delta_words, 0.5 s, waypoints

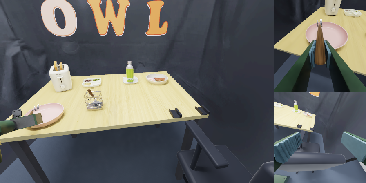R 475 183 196, 2 34 94, 94 -32 10, 86. L -502 401 463, -36 52 77, 90 -1 43, 16. Base. Camera 486, 0 48 88, 100 0 0

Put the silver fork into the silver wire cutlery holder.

R right 0 tipaway 0 L right 33 up 25 away 56 tipnear 8 tipright 2 close 16 B500500500
